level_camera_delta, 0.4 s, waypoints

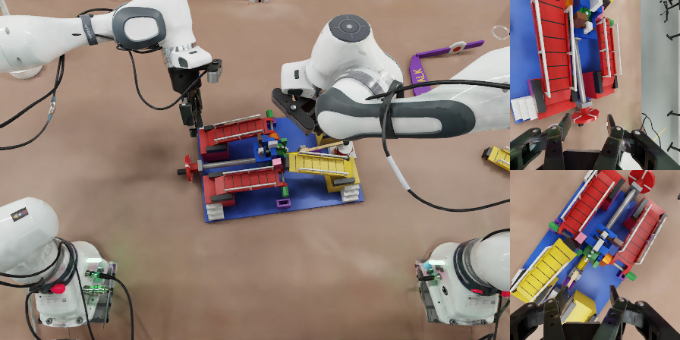R 110 820 443, -13 99 1, -70 -10 71, 65. L -167 854 442, 11 76 -64, -3 -64 -77, 56. Camera 1027, -1 94 35, 100 1 0

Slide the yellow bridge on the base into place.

R539501458498545491509 L459500473459489481488
